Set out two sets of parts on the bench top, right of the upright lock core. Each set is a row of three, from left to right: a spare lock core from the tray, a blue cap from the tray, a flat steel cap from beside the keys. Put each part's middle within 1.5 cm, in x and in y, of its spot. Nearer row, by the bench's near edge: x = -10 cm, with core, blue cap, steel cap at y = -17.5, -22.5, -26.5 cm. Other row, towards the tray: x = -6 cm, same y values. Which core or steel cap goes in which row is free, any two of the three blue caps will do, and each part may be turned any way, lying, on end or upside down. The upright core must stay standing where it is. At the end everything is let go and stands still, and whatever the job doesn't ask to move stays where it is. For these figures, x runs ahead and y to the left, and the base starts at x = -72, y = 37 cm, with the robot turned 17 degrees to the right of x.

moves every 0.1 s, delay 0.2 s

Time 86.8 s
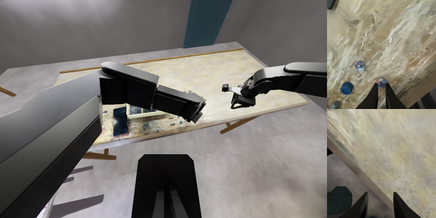C560 R591607314500600500541500591031e635518266 L532626302501600500572500431009e463550308

L503506493
L503506493
L502504495
L501501498
hold
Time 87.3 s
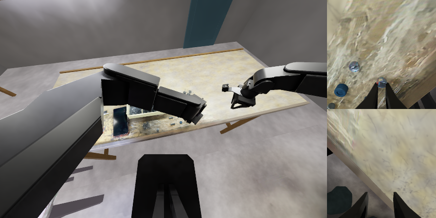C560 R591607314500600500541500591031e635518266 L532627301500600500572500430009e464551308

L500500500500500500523
L500500499500500500523
L500500499500500500514
hold
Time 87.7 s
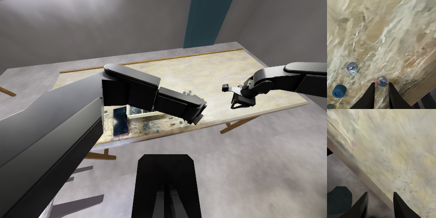C560 R591607314500600500541500591031e635518266 L532627300500600500572500430023e464552308

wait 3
L500495500
L500491500
L501482501
L502474500
L502459503
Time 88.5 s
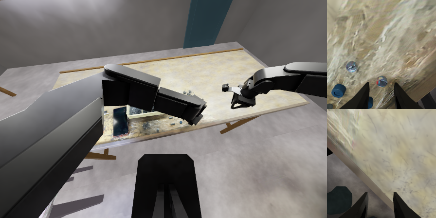C560 R591607314500600500541500591031e635518266 L532627300499600499572500431031e464551308

L503448505
L504444504
L503446502
L502465501
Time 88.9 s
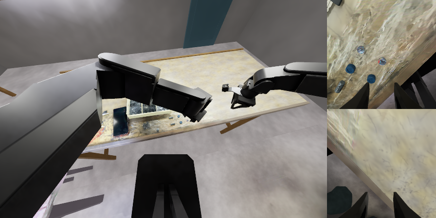C560 R591607314500600500541500591032e635518266 L532614300499600499572501431031e464544310

L503482501
L500493499e501491501
L500494499
L500493501
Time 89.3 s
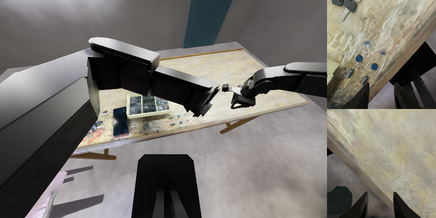C560 R591607314500600500541500591032e635518266 L533604300500600500572500430031e464536312

L501492502
L501495501
L500497500
L500498499
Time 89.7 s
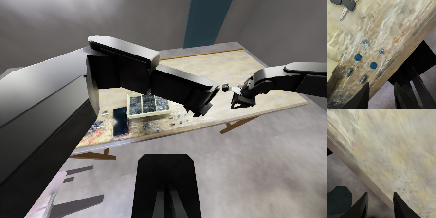C560 R591607314500600500541500591032e635518266 L533604300500600500572500430031e464535312

L500498499
hold
hold
hold
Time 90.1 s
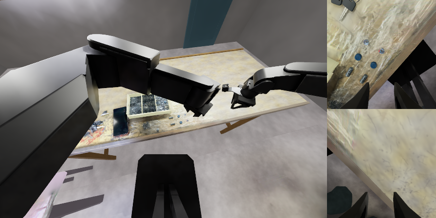C560 R591607314500600500541500591032e635518266 L533603300500600500571500430031e464535312

hold
hold
hold
hold
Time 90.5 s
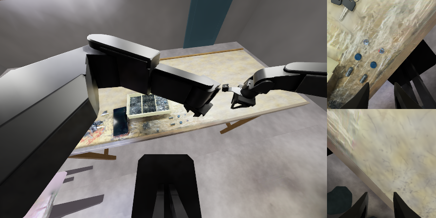C560 R591607314500600500541500591032e635518266 L533603300500600500571500430031e464534312

hold
hold
hold
hold
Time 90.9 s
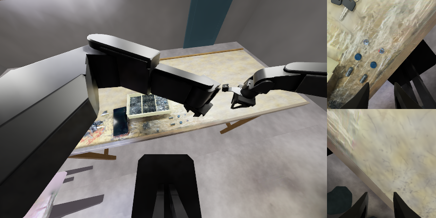C560 R591607314500600500541500591032e635518266 L533603300500600500571500430031e464534312

hold
hold
hold
hold
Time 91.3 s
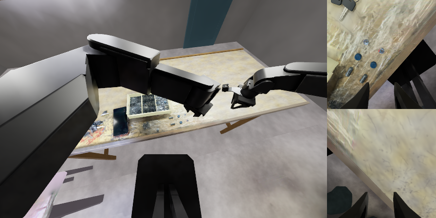C560 R591607314500600500541500591032e635518266 L533603300500600500571500430031e464534312

done
